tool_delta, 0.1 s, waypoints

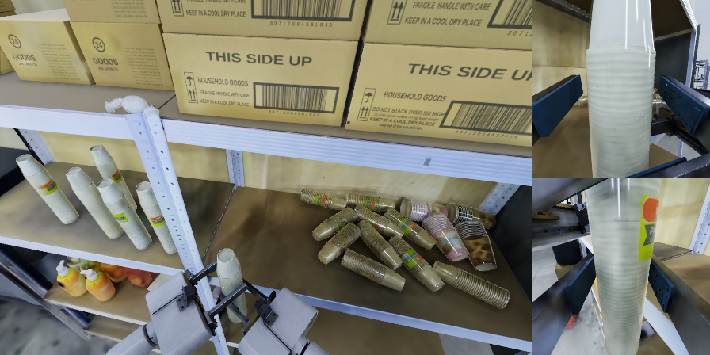R -79 589 297, -77 2 64, 64 -1 77, 48. L -79 526 306, 81 -26 53, 55 0 -84, 77. Base. Head 0 39. Camera 684, 0 63 78, 100 0 0

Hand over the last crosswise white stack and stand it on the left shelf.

R500500500501500498495 L499499501501500500494 B500500499 E501500
